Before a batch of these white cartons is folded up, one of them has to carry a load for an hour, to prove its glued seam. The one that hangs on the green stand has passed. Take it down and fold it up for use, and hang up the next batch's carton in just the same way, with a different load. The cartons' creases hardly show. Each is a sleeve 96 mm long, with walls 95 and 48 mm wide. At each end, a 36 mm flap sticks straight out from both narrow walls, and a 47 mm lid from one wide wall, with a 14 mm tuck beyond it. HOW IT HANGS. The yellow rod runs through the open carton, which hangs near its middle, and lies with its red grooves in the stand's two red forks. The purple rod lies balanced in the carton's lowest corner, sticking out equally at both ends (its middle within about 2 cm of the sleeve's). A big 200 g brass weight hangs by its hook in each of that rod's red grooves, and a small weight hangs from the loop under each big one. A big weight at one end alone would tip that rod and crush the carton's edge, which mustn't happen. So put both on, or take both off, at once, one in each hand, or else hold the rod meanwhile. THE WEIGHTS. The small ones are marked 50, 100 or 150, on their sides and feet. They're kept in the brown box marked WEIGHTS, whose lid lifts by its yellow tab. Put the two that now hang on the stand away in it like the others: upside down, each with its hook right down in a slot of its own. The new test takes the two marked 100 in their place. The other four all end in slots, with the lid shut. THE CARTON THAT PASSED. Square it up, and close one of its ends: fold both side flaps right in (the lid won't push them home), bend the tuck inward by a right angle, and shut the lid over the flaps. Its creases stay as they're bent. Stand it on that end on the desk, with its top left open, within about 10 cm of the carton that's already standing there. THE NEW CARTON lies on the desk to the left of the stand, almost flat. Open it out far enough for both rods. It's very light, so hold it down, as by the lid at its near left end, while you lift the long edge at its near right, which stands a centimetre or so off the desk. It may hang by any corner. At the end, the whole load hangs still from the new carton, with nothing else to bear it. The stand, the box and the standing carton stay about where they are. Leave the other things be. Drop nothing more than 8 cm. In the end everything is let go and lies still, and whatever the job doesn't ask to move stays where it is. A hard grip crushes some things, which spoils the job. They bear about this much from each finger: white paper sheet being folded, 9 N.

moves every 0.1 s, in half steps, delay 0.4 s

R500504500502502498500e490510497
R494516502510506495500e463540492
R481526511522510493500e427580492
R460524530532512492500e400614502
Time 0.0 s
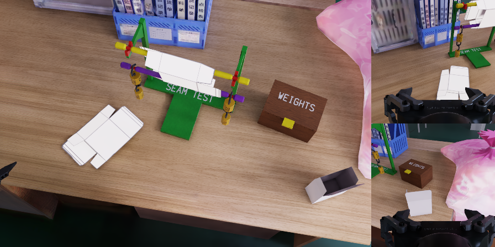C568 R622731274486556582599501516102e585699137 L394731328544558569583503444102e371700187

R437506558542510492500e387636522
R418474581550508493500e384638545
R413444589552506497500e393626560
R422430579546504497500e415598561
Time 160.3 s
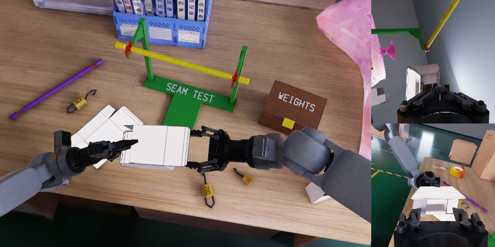C568 R495737329411542519510478597050e623675256 L474740335588454511456412482002e368715272

hold
hold
hold
hold
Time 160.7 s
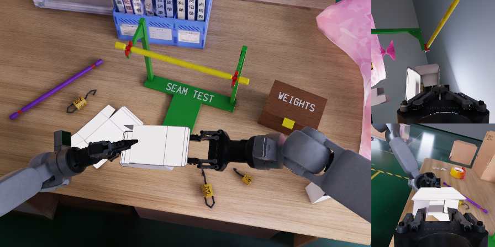C568 R495737328411541519510478597041e623675256 L474740335588454511456412482002e368715272

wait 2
R492502502e496502506
R480508507e491508517
R472510506e487510521
R482506501e493506512
R492502498
R496500496
R496500496
R496500496
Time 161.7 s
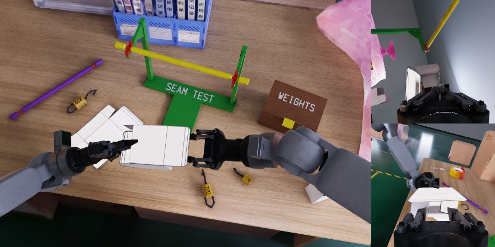C568 R492738330411541520511478597041e622677258 L474740335588454511456412482002e368715272

R496500496
R496500496
R496500498
R496500498
R496500496
R498500496
R498500496
R498500496
R498500496
R498500496
hold
R530482492e515484475
R585448477e538460426
R607436482e543456405
R566462498504506498500e525476443 L496502502
R518490501 L498502502
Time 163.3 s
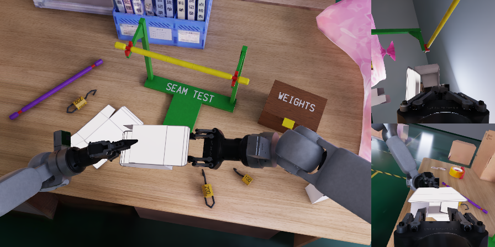C568 R493737328411541518509479597041e623675255 L474740335588454511456412482002e368715272

R504500502
R508498506
R508498506
R508498506
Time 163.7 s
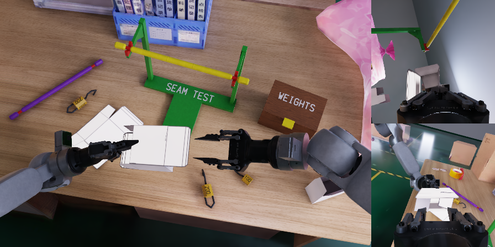C568 R505729325411541518510478597041e628670246 L474739334588454510456412482002e368715272

R506500506
R504500504
R502500504
hold
R496506494
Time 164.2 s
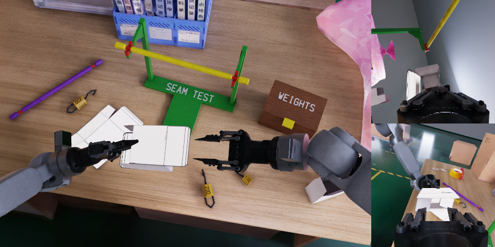C568 R506729325411542519510478597040e628670246 L474740335588454511456412482002e368715272

R489512485
R485518475
R484520473
R484518473
R485516475498498502500
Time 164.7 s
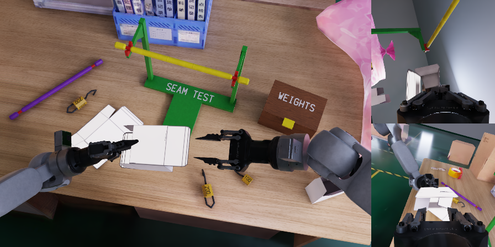C568 R506730325411542520511477597040e628671245 L474740335588454511456412482002e368715272

R485516475
R485516475
R484516473
R484518473
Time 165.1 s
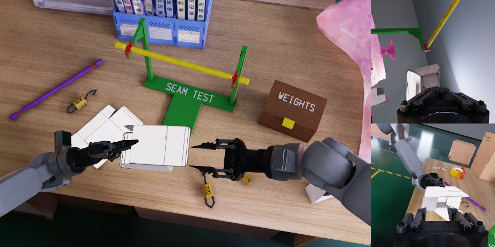C568 R503733321411541520511477597040e628672245 L474740335588454511456412482002e368715272

R485518475
R485516477
R485516477
R485516475
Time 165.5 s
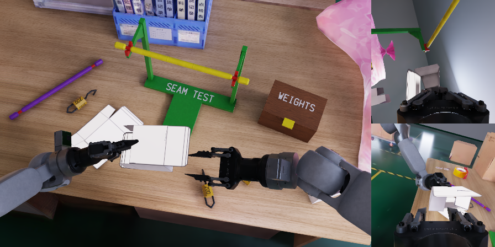C568 R500736317411541520511477597040e628673245 L474740335588454511456412482002e368715272

R482518471
R482518471500498502500
R484518473
R487514477
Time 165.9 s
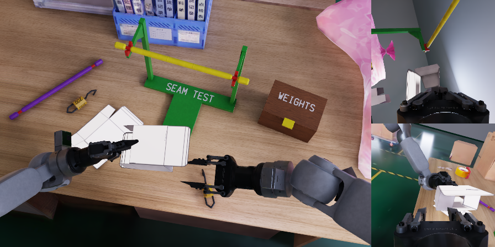C568 R498739313411541520511477597040e628674245 L474740335588454511456412482002e368715272

R479512487
R474512497
R470514502
R470514506
